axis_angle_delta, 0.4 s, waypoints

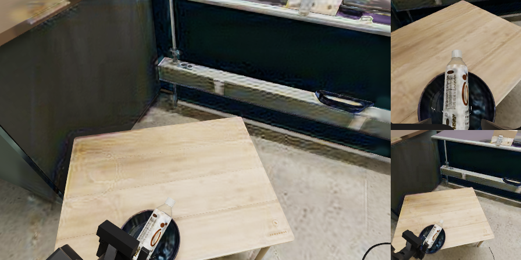R 323 213 160, 70 -41 -58, -54 -84 -6, 74. Camera 151 71 856, 65 -6 -76, -6 -100 3

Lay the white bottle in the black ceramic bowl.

done
